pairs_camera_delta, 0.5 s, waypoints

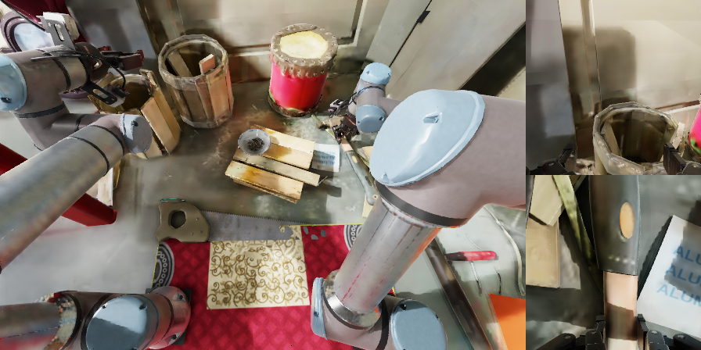R 326 -143 896, 2 46 89, -98 19 -8, 35. L -358 -322 585, 20 -59 78, 98 20 -10, 88. Camera 764, -1 -45 -89

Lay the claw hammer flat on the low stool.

R: position x=+0 y=+0 z=+0 rotation rx=+0.0 ry=+0.0 rz=+0.1 grip=-34 | L: position x=-5 y=+4 z=+0 rotation rx=+0.3 ry=-1.9 rz=-4.4
